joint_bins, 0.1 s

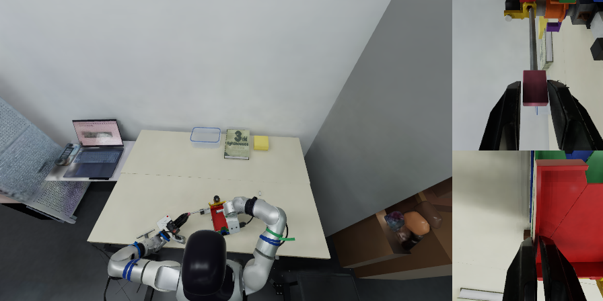R joints -124 -48 116 -12 -11 -30 45, 266 -51 123, 21 6 -98, -27 96 0, 2. L joints -25 86 -71 -9 31 -7 55, 261 157 108, 73 -68 1, 2 1 -100, 20. Camera -48 -63 1021, 62 3 -79, 2 -100 -2

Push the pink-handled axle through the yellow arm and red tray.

128 128 128 128 128 128 128 0 127 126 128 126 128 131 125 0
